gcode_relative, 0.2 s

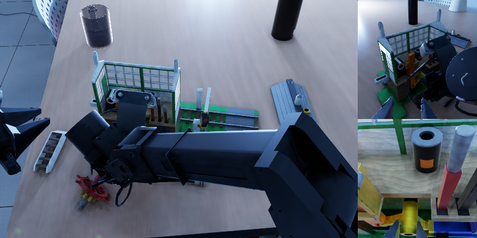R 442 88 55, 86 -12 -50, -18 -98 -8, 15. L 354 236 189, 66 -73 -21, -75 -66 -5, 26. Camera -55 22 601, 70 -2 -72, -3 -100 0

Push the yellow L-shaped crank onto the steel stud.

T1 G91 G1 X0.5 Y-1.5 Z-0.1 A-0.3 B-0.3 C-0.4 S0.0
T2 G91 G1 X0.0 Y0.0 Z0.0 A0.0 B0.0 C0.0 S29.0
